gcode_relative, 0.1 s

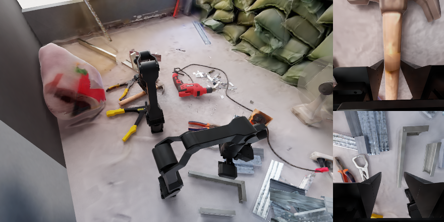R 238 -123 141, 0 0 -100, -38 -92 0, 52. L -27 449 17, 0 -1 -100, 41 -91 0, 32. Camera -39 -348 825, 11 60 -79, 98 -18 0

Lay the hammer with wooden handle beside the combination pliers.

T1 G91 G1 X0.0 Y0.0 Z0.0 A0.0 B0.0 C0.0 S52.3
T2 G91 G1 X-0.1 Y0.4 Z15.1 A0.0 B0.0 C0.0 S0.0
